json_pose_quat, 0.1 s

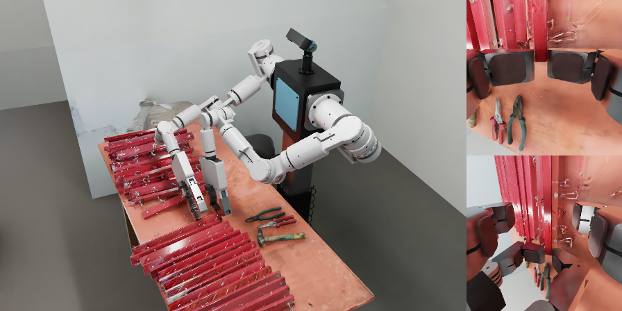R 542 163 69, -12 83 -55, 5 -54 -84, 101. L 452 163 19, -3 35 -94, 17 -92 -35, 1. Camera 871 1474 1298, -28 -78 -56, -94 34 0
{"right": {"position": [0.542, 0.163, 0.069], "rotation": [0.475, -0.878, -0.051, 0.043], "gripper": 0.101}, "left": {"position": [0.452, 0.163, 0.019], "rotation": [0.178, -0.980, -0.085, -0.002], "gripper": 0.001}}

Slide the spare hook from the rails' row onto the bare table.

{"right": {"position": [0.542, 0.163, 0.070]}, "left": {"position": [0.452, 0.163, 0.018]}}
